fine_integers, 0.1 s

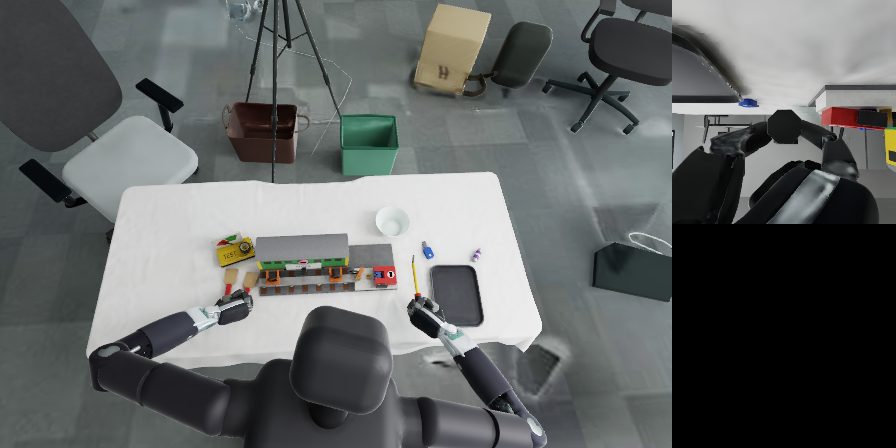R 335 -258 56, 88 11 -47, -12 99 0, 19, tips 17 20 127, 21 70 146, 6 39 86, -11 34 83, -29 33 81. L 315 282 38, 80 -11 -59, -13 -99 0, 29, tips -35 9 128, -33 69 144, -11 34 85, 6 36 82, 22 39 80. Camera -10 -12 1197, 46 2 -89, 7 -100 2
33505,-25833,5598,-1277,20581,754,1920,1679,1957,12734,2086,6992,14619,583,3852,8638,-1131,3437,8278,-2854,3259,8075,31528,28174,3842,27454,-1856,13913,2852,-3472,875,12846,-3342,6935,14450,-1147,3434,8459,610,3616,8241,2200,3851,7957

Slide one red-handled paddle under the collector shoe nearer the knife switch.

33506,-25845,5581,-1262,20586,746,0,1679,1954,12734,2087,7058,14633,583,3852,8638,-1131,3437,8278,-2854,3259,8075,31545,28062,3440,27433,-1846,13883,3600,-3471,917,12846,-3334,6909,14447,-1147,3434,8459,608,3618,8234,2200,3851,7957
